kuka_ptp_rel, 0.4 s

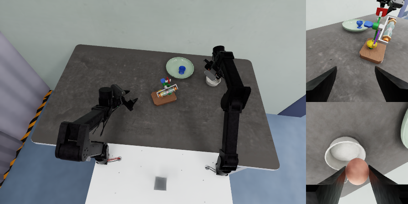R joints 5 140 137 -62 8 -134, 572 -293 83, 37 -11 -92, 66 73 18, 42. L joints -1 69 25 16 35 18, 328 194 115, 68 -59 -43, -65 -76 0, 69. Camera -181 40 911, 52 3 -86, 9 -100 1

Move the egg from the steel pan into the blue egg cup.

R: PTP_REL {A1 0.25, A2 -2.52, A3 -3.78, A4 5.30, A5 -7.33, A6 13.91}
R: GRIP(35.0)
L: GRIP(69.6)
